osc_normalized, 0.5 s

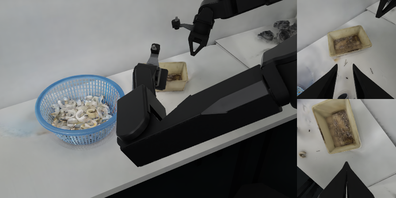R 469 -196 126, 14 16 -98, 41 -91 -9, 0. L 500 -3 100, 33 -66 -67, -90 -43 -3, 38. Camera -98 795 839, 48 -61 -64, -79 -62 0

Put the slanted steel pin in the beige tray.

[-0.085, -0.102, 0.021, 0.025, -0.038, 0.133, 1.00, 0.036, -0.059, -0.252, 0.192, 0.115, -0.064, 0.54]
